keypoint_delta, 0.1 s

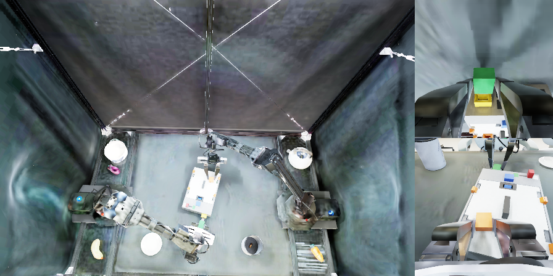R 45 1181 364, -3 53 -85, -100 0 3, 24. L -7 1214 133, 12 90 42, -96 0 28, 24. Camera 1251, 2 89 45, 100 -2 0

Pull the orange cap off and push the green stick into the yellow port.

R498506495489500502521501500 L502496505513500497487500506
